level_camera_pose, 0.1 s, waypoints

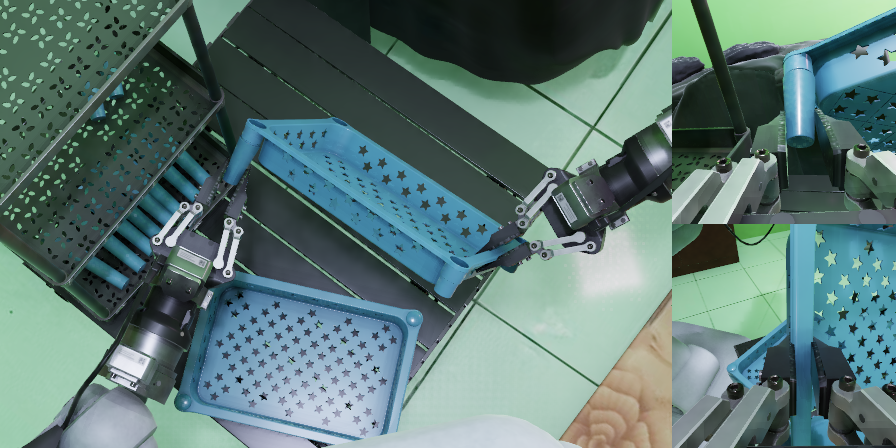R 146 1000 193, -80 44 -40, -46 -3 89, 12. L -104 1018 292, 40 5 92, 91 12 -40, 18. Camera 1334, 0 97 23, 100 0 0
R537750298420544460454497589012 L474755323540505592591512460018

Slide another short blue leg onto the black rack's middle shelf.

R537750299419544461455497589000 L473757319535507593593509464000
